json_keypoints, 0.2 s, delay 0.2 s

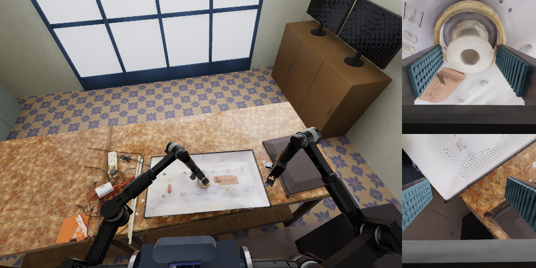R 429 -400 220, 5 7 -100, 87 -50 1, 79. L 514 -53 61, 10 -28 -96, 81 58 -8, 62. Camera -41 -50 1195, 63 0 -78, -3 -100 -2
{"right": {"points": [422.8, -408.1, 339.9, 386.4, -375.0, 219.9, 471.9, -424.1, 220.9]}, "left": {"points": [502.2, -20.3, 175.8, 547.6, -29.9, 57.9, 481.2, -76.8, 64.3]}}

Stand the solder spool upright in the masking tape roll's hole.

{"right": {"points": [422.8, -408.1, 339.8, 385.7, -374.6, 219.8, 472.5, -424.3, 220.8]}, "left": {"points": [500.6, -17.7, 183.4, 547.7, -26.1, 65.3, 477.9, -75.4, 72.1]}}
